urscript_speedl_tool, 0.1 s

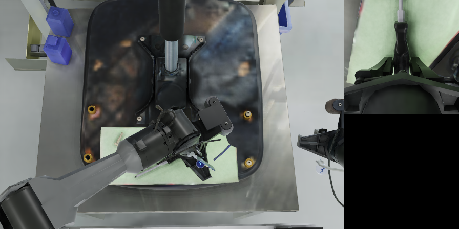R 322 792 203, 5 88 48, -99 0 11, 23. L 45 845 192, 18 98 9, -44 -1 90, 25. Camera 919, 0 95 30, 100 0 0

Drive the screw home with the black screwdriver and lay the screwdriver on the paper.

speedl(in_tool([0.000, 0.000, 0.000, 0.00, 0.00, 0.00]), a=5) # right
rq_move(182) # right
speedl(in_tool([-0.071, 0.001, -0.121, -0.20, -0.46, 0.00]), a=5) # left
rq_move(255) # left
